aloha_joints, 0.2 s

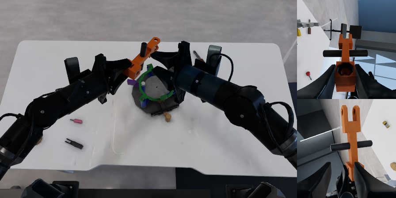R joints 41 75 -71 27 21 79, 294 -7 390, 60 75 -29, -42 -2 -91, 32. L joints -28 64 -56 -59 22 -31, 295 74 364, 66 -71 -26, 23 -14 96, 28. Camera 2 1 852, 40 2 -92, 2 -100 -1
[-0.494, 1.120, -0.979, -1.038, 0.381, -0.540, 0.28, 0.715, 1.306, -1.244, 0.475, 0.367, 1.374, 0.32]

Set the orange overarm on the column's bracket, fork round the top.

[-0.532, 1.198, -0.924, -0.824, 0.127, -0.371, 0.00, 0.677, 1.202, -1.199, 0.447, 0.453, 1.391, 0.33]
